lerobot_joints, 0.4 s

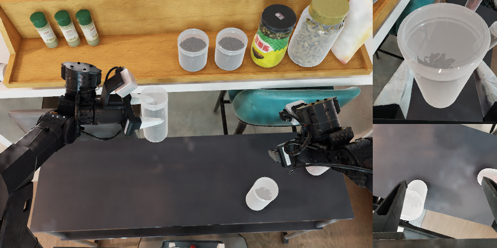R joints 20 94 -70 40 1 -1, 295 -221 79, 43 17 -89, 36 -93 0, 89. L joints -14 108 -73 7 -50 21, 361 101 140, 28 -86 -42, -91 -38 16, 61. Camera 6 15 776, 45 1 -89, 2 -100 -1
{"right_j1.pos": 19.6, "right_j2.pos": 94.1, "right_j3.pos": -70.0, "right_j4.pos": 40.1, "right_j5.pos": 1.4, "right_j6.pos": -0.6, "right_grip.pos": 88, "left_j1.pos": -14.3, "left_j2.pos": 108.4, "left_j3.pos": -73.1, "left_j4.pos": 7.2, "left_j5.pos": -50.1, "left_j6.pos": 20.7, "left_grip.pos": 60}

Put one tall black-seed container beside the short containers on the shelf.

{"right_j1.pos": 19.6, "right_j2.pos": 94.1, "right_j3.pos": -70.0, "right_j4.pos": 40.1, "right_j5.pos": 1.4, "right_j6.pos": -0.6, "right_grip.pos": 87, "left_j1.pos": -15.5, "left_j2.pos": 115.3, "left_j3.pos": -98.3, "left_j4.pos": 10.5, "left_j5.pos": -29.4, "left_j6.pos": 8.4, "left_grip.pos": 20}
